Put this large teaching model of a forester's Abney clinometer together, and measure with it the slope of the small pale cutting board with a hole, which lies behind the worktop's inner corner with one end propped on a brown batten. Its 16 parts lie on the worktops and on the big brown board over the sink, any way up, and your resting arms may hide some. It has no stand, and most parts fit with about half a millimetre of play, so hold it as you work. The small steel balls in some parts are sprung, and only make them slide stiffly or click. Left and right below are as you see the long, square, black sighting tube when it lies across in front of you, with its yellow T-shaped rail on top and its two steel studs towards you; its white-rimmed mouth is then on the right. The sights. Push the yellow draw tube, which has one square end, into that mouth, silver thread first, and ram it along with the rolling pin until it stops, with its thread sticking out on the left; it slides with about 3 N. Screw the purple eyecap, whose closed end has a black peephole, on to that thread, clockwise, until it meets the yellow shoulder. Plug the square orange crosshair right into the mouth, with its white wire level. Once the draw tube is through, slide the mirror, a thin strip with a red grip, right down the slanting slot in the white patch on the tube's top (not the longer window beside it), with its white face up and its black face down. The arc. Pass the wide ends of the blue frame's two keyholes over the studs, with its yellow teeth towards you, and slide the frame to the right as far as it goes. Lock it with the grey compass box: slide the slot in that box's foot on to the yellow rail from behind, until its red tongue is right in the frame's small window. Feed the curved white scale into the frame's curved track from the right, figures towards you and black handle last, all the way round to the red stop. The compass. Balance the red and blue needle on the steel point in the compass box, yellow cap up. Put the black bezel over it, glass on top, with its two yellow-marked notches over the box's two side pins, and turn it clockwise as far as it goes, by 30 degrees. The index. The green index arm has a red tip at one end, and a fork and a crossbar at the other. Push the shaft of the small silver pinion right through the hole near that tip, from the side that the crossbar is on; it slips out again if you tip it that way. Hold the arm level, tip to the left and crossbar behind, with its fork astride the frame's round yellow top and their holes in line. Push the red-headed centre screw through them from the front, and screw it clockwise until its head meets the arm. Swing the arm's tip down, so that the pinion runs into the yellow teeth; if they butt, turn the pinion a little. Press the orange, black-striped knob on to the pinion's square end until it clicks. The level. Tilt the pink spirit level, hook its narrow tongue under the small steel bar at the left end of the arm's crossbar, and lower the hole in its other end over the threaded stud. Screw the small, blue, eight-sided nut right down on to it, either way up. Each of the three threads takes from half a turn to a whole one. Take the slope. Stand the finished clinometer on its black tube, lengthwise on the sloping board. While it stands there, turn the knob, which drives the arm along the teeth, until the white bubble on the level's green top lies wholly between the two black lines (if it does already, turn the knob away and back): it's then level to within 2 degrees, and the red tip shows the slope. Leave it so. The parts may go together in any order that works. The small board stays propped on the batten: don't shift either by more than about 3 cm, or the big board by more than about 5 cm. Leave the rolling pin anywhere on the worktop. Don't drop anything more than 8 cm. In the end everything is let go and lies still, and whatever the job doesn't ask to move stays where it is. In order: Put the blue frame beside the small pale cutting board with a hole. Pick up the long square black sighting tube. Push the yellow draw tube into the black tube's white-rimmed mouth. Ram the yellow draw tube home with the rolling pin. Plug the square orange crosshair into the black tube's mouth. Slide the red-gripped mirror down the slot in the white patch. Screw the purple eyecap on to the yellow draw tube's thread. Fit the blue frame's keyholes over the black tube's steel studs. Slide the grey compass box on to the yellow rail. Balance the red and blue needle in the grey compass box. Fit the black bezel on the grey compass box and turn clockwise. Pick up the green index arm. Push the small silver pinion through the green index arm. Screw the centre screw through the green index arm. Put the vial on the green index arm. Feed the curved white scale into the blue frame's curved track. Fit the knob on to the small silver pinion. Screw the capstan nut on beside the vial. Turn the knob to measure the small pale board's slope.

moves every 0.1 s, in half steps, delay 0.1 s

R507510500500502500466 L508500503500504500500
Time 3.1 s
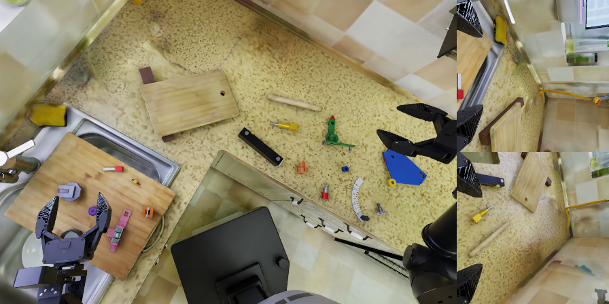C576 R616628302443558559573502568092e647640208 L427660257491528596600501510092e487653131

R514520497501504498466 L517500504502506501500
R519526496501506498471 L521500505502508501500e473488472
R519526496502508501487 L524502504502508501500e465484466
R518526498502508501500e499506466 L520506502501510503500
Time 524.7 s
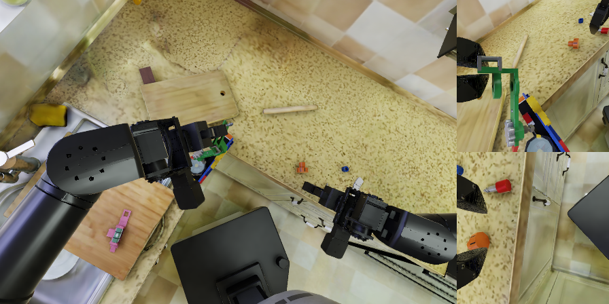C576 R595684259504596529406493533050e670588226 L516647293556575534423563488006e439586202

R522506486506500495500 L498506492481490496495
R523506484506500495500 L496506492481490496495
R525504485507498493500 L499506487473486493495
R523506484503500495500 L498506492479488495495
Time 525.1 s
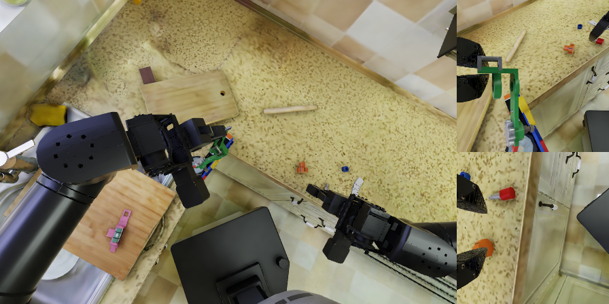C576 R600684257507593535405495532050e671587224 L515648291556578527427562471006e440586203

R522504486505500496500 L496508492481490496495e507514505
R524502487509498494500 L496506488475488495495e507516505
R524504483505498493500 L498504492480488494495
R521506480503498495500 L499502494482490495495
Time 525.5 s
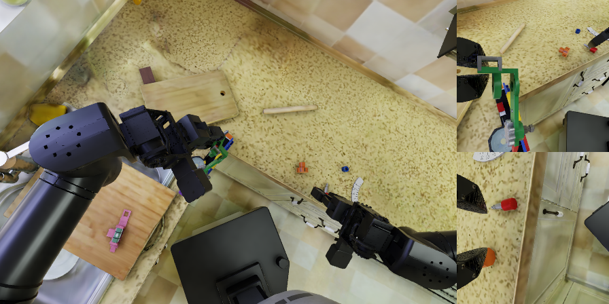C576 R604685255510591540405497530050e672587221 L514649288557580518433558454006e441588204

R520504485505498496500 L498502492482492495495
R521506480503500495500 L497504493482492495495
R517504485 L497506493483492496495
R513506482501500498500 L498506496487494498495
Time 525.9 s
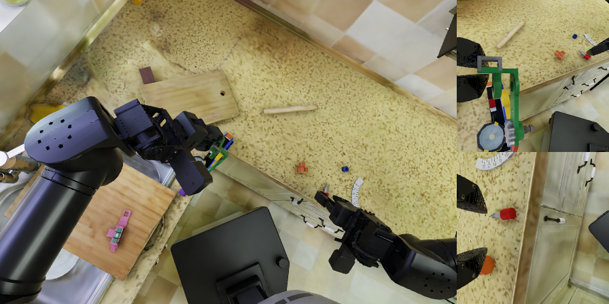C576 R607685253512589544404498529050e673586220 L514649287559580512437554445006e442588205

R510504485 L499504494489496498495
R510506482501498498500 L501504496491496499495
R509504487 L499504497491496499495
R510506485 L501504496492496497495
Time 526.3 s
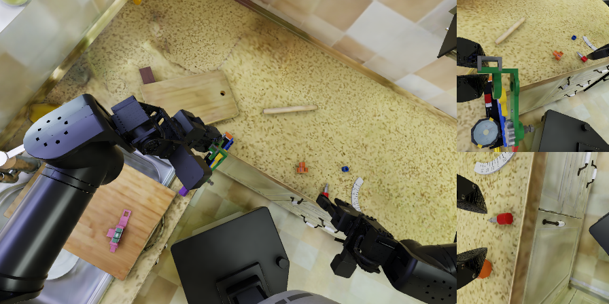C576 R609686251512588545404498528050e673586219 L513649286559580508439551439006e443588205

R508504488501500498500 L499504497492496497495
R507504490 L498504496494498498495
R507506490 L498504499494498498495
R506504492 L502502497494498498495
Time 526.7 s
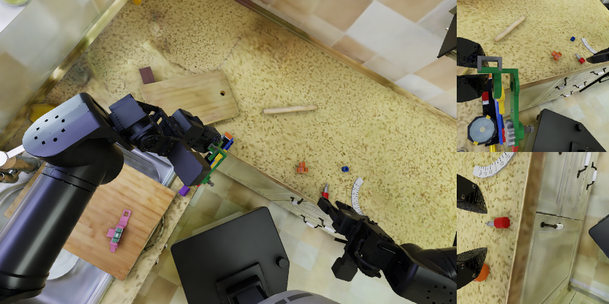C576 R610686249512588546404499528050e673586218 L513650285560580506441549435006e443589206

R506502492501500498500 L502502497
R506502492 L499502497496498499495
R507504490 L501502496494498498495
R506504492 L501504498494498498495
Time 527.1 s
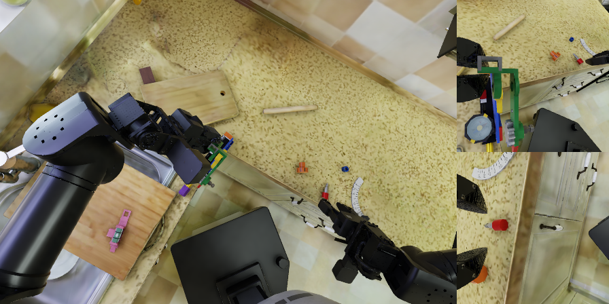C576 R611686247513588546404499528050e673586218 L512649285561579504443547433006e443589206

R506504492503500499500 L501504498
R506504492 L501504498496498499495
R505506489 L499502497494498498495
R506504492 L499502497494498498495
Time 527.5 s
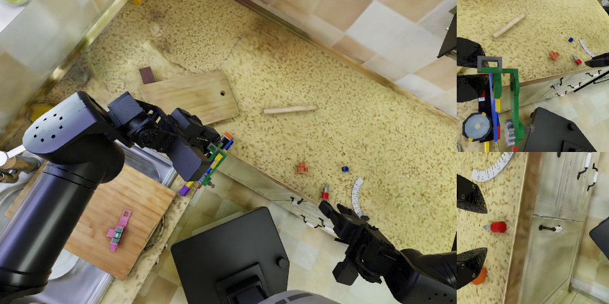C576 R612687246513587548404499528050e673587218 L512650284561579502444545431006e444589206

R505502493
R503502495
R502500497
hold
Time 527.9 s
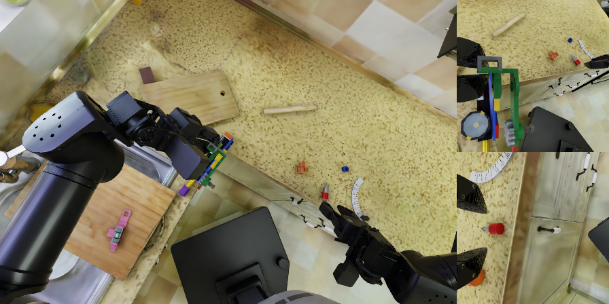C576 R612687245513587547404499528050e673587218 L512650284562579501444545430006e444589206

hold
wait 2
R504510505501498498493
R505520511501498498493
R502522511500498500494
